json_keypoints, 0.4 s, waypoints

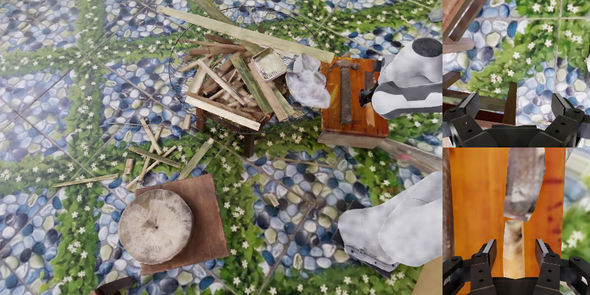R 197 -671 145, -2 -15 -99, -87 -49 9, 46. L 322 274 317, -2 2 -100, -100 2 2, 85. Camera 321 63 987, 24 -30 -92, -80 -60 -2
{"right": {"points": [199.4, -653.2, 263.8, 225.8, -654.8, 142.3, 168.8, -686.8, 148.0]}, "left": {"points": [325.2, 272.0, 437.0, 269.9, 275.1, 318.3, 374.8, 273.5, 315.8]}}

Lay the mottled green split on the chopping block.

{"right": {"points": [192.5, -638.9, 405.0, 219.4, -635.7, 283.5, 164.8, -672.2, 288.3]}}
